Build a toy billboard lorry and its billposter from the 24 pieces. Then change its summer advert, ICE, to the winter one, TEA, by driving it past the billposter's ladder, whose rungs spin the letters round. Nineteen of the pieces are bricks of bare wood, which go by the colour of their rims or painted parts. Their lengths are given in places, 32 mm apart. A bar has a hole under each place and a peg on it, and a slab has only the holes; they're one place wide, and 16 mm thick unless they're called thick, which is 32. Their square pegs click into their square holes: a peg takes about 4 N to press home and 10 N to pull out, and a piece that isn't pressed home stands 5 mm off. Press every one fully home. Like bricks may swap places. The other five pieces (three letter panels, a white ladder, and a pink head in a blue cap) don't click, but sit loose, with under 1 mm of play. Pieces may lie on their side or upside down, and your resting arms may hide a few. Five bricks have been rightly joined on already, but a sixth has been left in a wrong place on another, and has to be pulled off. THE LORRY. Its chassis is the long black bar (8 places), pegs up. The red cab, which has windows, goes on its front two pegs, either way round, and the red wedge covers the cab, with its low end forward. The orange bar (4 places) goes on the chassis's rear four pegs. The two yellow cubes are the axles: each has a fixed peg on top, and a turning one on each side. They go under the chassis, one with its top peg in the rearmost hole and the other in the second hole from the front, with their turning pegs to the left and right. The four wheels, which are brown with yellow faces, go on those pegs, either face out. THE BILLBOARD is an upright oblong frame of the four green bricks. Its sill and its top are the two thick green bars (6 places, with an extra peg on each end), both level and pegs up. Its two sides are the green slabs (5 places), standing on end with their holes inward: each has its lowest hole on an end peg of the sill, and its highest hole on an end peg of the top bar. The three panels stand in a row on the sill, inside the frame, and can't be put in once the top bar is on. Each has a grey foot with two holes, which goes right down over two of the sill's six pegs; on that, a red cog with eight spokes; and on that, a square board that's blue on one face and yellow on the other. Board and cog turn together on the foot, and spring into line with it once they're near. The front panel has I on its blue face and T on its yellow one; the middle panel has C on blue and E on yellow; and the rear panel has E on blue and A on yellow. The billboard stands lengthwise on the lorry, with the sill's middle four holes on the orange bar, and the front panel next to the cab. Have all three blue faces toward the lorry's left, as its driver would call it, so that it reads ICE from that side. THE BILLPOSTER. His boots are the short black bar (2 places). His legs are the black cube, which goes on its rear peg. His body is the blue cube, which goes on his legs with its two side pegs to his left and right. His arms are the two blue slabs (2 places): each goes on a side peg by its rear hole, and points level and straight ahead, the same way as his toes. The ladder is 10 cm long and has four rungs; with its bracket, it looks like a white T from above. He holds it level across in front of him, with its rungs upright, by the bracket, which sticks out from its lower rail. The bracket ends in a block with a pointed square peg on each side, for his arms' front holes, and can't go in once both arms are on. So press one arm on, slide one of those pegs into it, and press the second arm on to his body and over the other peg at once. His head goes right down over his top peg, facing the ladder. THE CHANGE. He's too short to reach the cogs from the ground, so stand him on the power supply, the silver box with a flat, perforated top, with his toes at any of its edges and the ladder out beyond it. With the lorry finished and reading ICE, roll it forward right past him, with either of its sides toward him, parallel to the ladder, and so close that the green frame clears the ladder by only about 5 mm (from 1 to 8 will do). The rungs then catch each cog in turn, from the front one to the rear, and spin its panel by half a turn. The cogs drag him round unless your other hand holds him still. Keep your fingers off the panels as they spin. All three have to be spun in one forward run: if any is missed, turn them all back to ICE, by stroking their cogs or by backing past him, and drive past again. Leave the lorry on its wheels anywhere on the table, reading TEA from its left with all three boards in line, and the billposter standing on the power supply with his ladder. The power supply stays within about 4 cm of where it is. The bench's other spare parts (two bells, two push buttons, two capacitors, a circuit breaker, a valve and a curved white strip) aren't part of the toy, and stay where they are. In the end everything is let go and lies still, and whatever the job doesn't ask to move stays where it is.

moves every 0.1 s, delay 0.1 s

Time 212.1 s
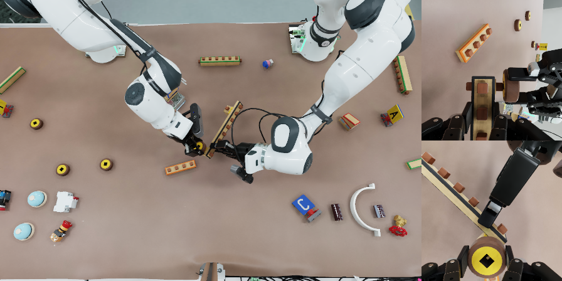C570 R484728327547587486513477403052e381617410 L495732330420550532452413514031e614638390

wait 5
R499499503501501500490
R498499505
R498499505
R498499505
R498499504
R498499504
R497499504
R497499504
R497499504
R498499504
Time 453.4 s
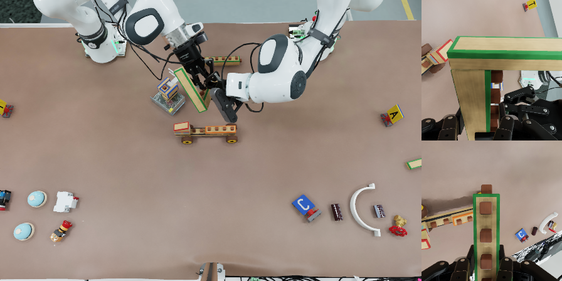C570 R492698374546573450587452511032e378594450 L488695369432564534455426549046e601600431

L500500499500500499511
R505496501
R507493501
R507493501
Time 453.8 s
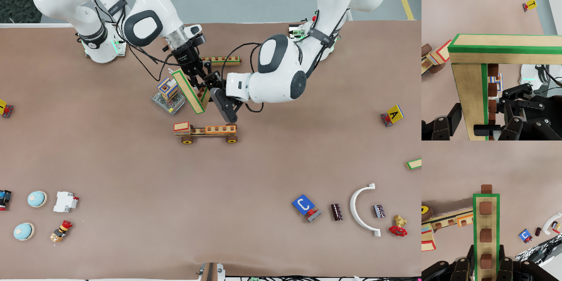C570 R490700374545574450588453509032e377594450 L488694369432564534455426549059e601600431

R507495501
R506497500
R505499499
R504500498
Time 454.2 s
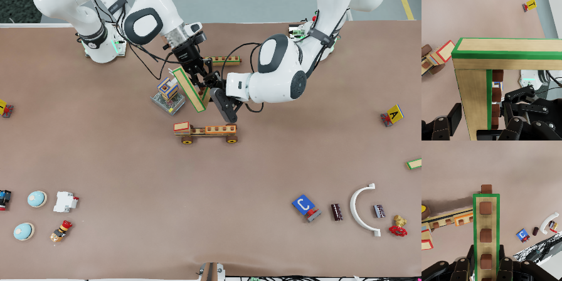C570 R491698374546573450587452510032e377594450 L488694369432565534455426549059e601600431

R503501498
R502502498
R501503498
R501503498
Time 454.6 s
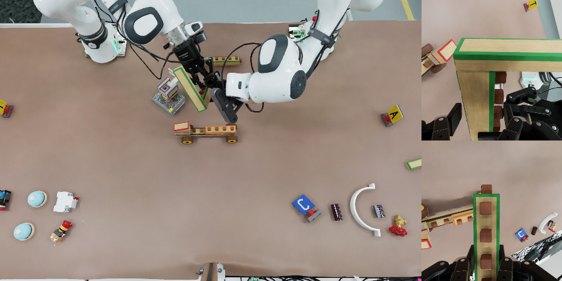C570 R492698374547573449587452511032e377594450 L488694368432565534454426549059e601600431

R501503498
R501503498
R501503498
R501502498
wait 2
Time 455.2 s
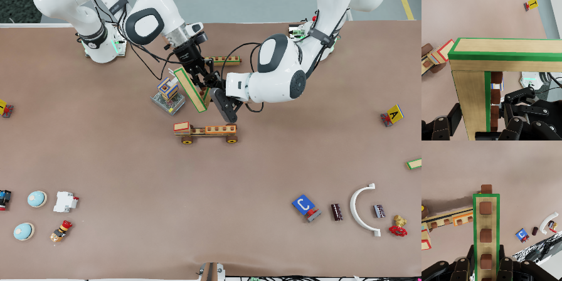C570 R492699374546573449587452510032e378594450 L488694369432565534454426549059e601600431

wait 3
L509492496
L517485492
L525477489
L530471488
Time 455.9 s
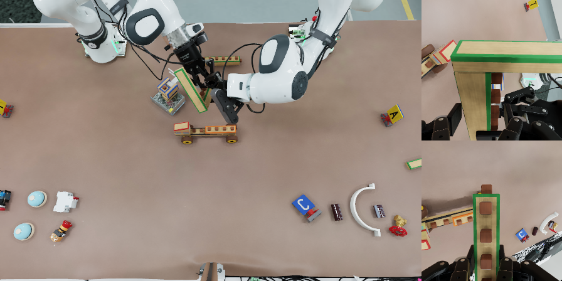C570 R492699374546573449587452510032e378594449 L490693366432565534454426549059e602599432

L539473491499500498500
L546477495497500496500
L542483500497500495500
R501500499504503500490 L546490505497500494500
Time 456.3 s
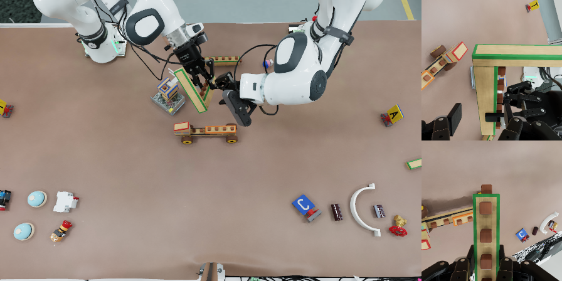C570 R492699373546573449587452510032e378594449 L501686361435568533452429551059e605597434

R502500497508507499490 L549495509496500492500
R503501497511509499490 L554498511495500491500
R502504499509507499490 L542498512496499493500
R501506500509508500490 L543497512496499493500
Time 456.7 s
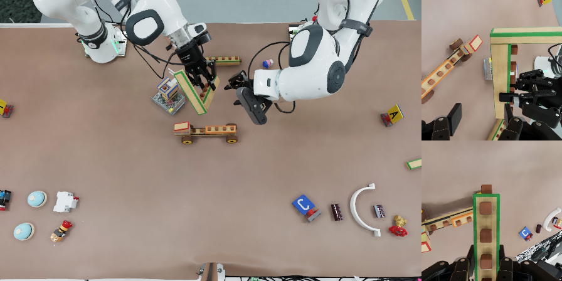C570 R494697372544576452587450500032e378594449 L513686360441575530446435554059e609595439

R501506498511509499490 L546498512496499492500
R502506497512510499490 L552499511496499491500
R503504497509507499490 L542498511497499494500
R504504496509508500490 L543497512496500494500
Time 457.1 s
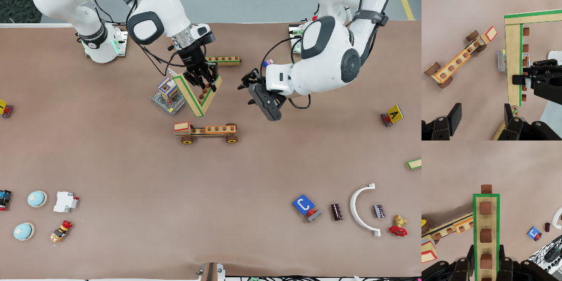C570 R494698372541579455585449488032e379594449 L524686361446580527441441556059e612593444

R506504495510510500490 L546498512496500493500
R507503494512511500490 L551499512495500491500
R508502495509508499490 L541498511496500493500
R508503494509508499490 L542497512496499493500
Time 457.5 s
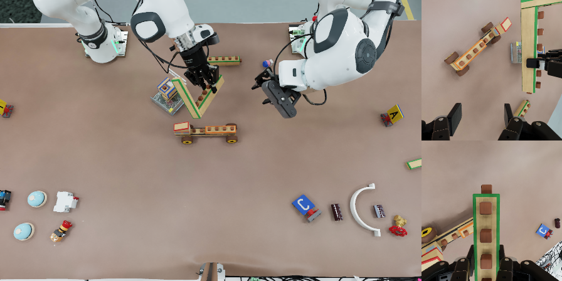C570 R494698371536583458583451474032e380595449 L536686360453585524437449558059e615591449

R508504493510510499490 L544498512496500493500
R508505493511512500490 L550499512495500491500
R508503495509509500490 L540498512496500494500
R509503495510510499490 L541498512496499493500
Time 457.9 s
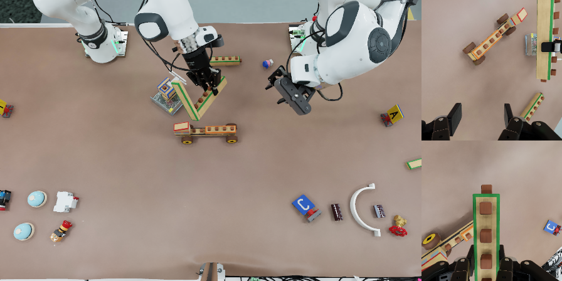C570 R495698369533586462580453462032e381595448 L548686360460589521433457560059e618590454

R509504496511512499490 L544498513496500493500
R509504495512514499490 L550499512495500491500
R508503496509511499490 L539499512496500494500
R510504495511514499490 L525498512497500497500
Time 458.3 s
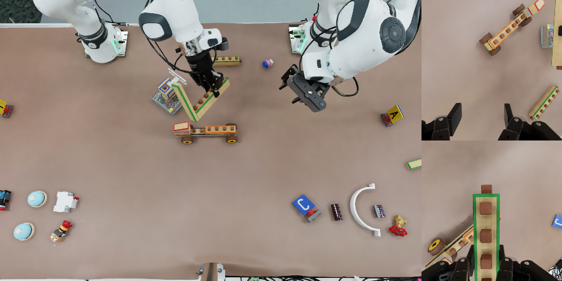C570 R497698368529590466574457449032e383597445 L561686360469594516429466562059e620590459

R511504495514517500490 L512499513
R513504494516521501490 L506500512
R516504493517523501490 L505501510
R518505493516524501490 L504501509
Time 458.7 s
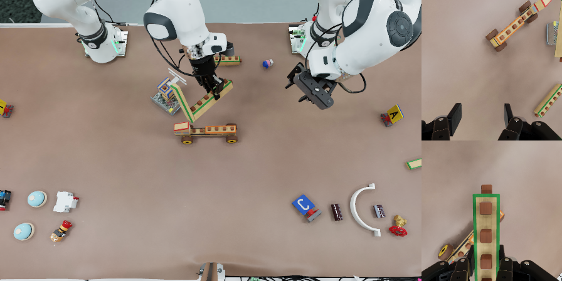C570 R497698366523593471565464434032e385598443 L563685361469594515429467561059e621590462

R519507493516524501490 L504500508
R520514494516524502490 L503499506
R520519495516524502490 L502499503
R520529494515524503490
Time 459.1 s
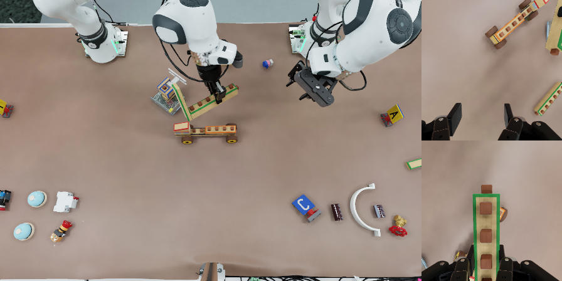C570 R500699363514597481545477414032e391604436 L565685364470594515428467561059e621590464

R520537494514524504490
R519546494513524505490 L498501497
R519552495513523505490 L498501497
R518544497510518504490 L498501497
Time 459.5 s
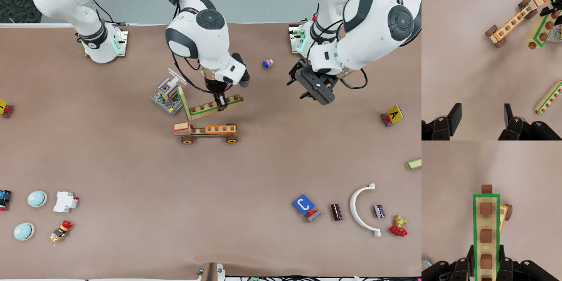C570 R502709360506599490523489403032e399612429 L565685364470594515429467562059e622590465

R516541498508515504490 L498501497
R514536499507513503490 L498501497
R513531501506512503490 L498501497
R511528502506510503490 L498501498
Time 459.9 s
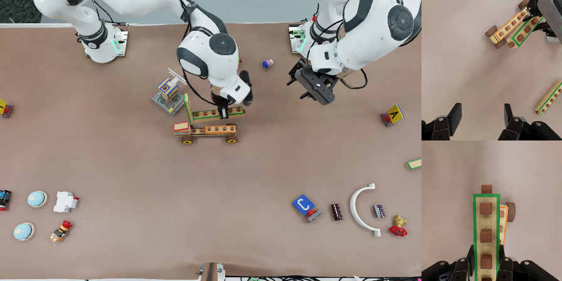C570 R505721358502600496509496401032e405621424 L565685364470594514429468563059e622590465

R510520503505507502490 L498501498
R509518504503505501490 L498501498
R508516505502503501490 L498501499
R506515507502502501490 L498501499
